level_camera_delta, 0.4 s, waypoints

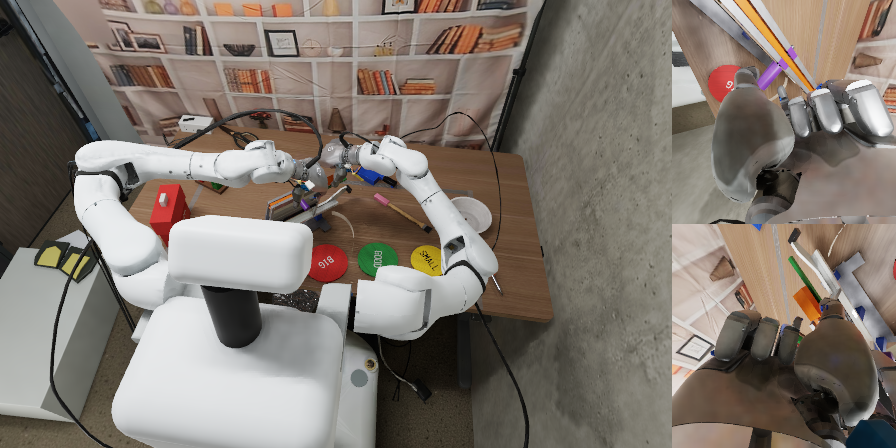R -24 878 859, 6 96 28, 62 19 -76, 40, tips -67 -141 232, -62 -190 232, -31 -148 132, -10 -150 128, 9 -157 121. L -96 861 750, -44 86 27, 72 15 68, 39, tips -62 146 219, -61 197 219, -28 156 122, -8 158 118, 12 163 109. Camera 1106, 0 79 61, 100 0 0

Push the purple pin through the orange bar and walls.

R499465493501501500503 L518471490499502498503t500500500m500500500
